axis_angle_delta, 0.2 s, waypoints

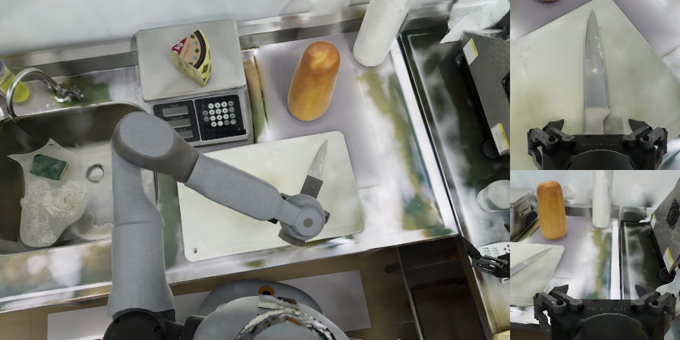R 309 -450 477, 76 32 -57, 40 -92 0, 102. L 358 -57 279, 32 -9 -94, -27 -96 0, 101. Camera 87 41 1405, 30 4 -95, 13 -99 0

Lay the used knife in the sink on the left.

left position: 0.0 0.1 -0.5; rotation: 0.74 0.67 0.01 0.6; gripper: 10.2
